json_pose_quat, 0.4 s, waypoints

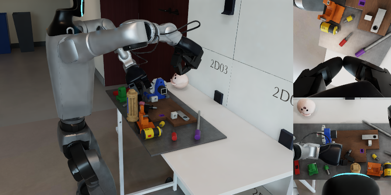R 332 -164 222, -23 -6 -97, 94 26 -24, 0, tips -13 83 122, -12 91 121, -50 44 58. L 272 65 56, 29 -12 -95, -41 -91 -1, 38, tips 11 59 125, 12 106 131, 46 41 54. Camera -90 -920 514, 34 85 -40, 93 -37 1
{"right": {"position": [0.332, -0.164, 0.222], "rotation": [0.071, -0.601, -0.791, 0.095], "gripper": 0.000, "thumb": [-0.013, 0.083, 0.122], "index": [-0.012, 0.091, 0.121], "middle": [-0.050, 0.044, 0.058]}, "left": {"position": [0.272, 0.065, 0.056], "rotation": [0.029, 0.966, -0.206, 0.157], "gripper": 0.038, "thumb": [0.011, 0.059, 0.125], "index": [0.012, 0.106, 0.131], "middle": [0.046, 0.041, 0.054]}}

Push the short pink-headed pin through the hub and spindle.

{"right": {"rotation": [0.072, -0.600, -0.791, 0.094], "thumb": [-0.013, 0.084, 0.122]}, "left": {"position": [0.279, 0.063, 0.029], "rotation": [0.030, 0.964, -0.214, 0.157], "gripper": 0.044}}
